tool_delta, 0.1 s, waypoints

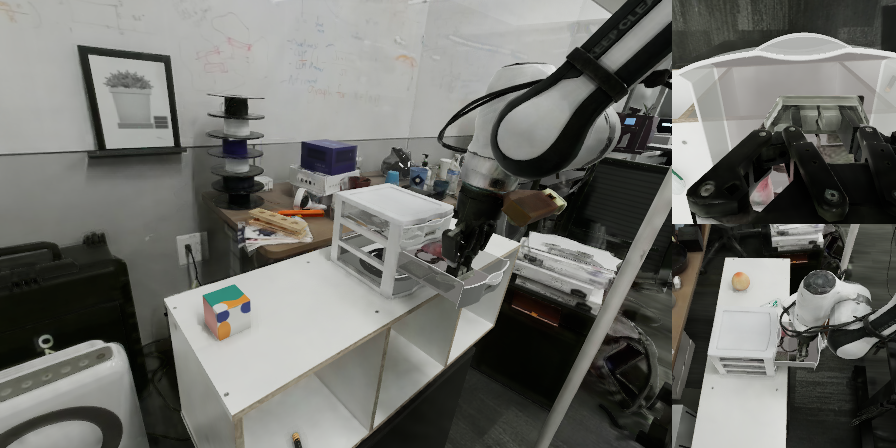R 254 299 532, -3 100 5, -80 0 -61, 36. Camera 396, 3 39 92, 100 -8 0

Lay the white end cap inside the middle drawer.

R493495508499497499464
